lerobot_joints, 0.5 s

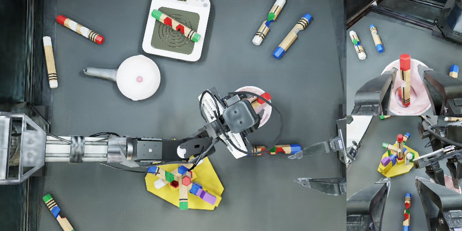R joints 7 -54 54 4 32 -5, -47 -196 260, -15 84 -53, 98 17 1, 35. L joints -1 27 3 88 28 -104, 80 -145 139, 45 -77 -46, -86 -51 0, 30. Camera 7 -5 863, 7 6 -100, 0 -100 -6
{"right_j1.pos": 6.7, "right_j2.pos": -54.4, "right_j3.pos": 53.6, "right_j4.pos": 4.4, "right_j5.pos": 31.8, "right_j6.pos": -4.6, "right_grip.pos": 56, "left_j1.pos": -1.5, "left_j2.pos": 27.4, "left_j3.pos": 3.0, "left_j4.pos": 87.8, "left_j5.pos": 28.5, "left_j6.pos": -104.4, "left_grip.pos": 47}

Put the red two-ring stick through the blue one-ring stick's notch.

{"right_j1.pos": 6.7, "right_j2.pos": -54.4, "right_j3.pos": 53.6, "right_j4.pos": 4.4, "right_j5.pos": 31.8, "right_j6.pos": -4.6, "right_grip.pos": 58, "left_j1.pos": 0.1, "left_j2.pos": 31.0, "left_j3.pos": -1.2, "left_j4.pos": 87.8, "left_j5.pos": 26.9, "left_j6.pos": -103.1, "left_grip.pos": 47}
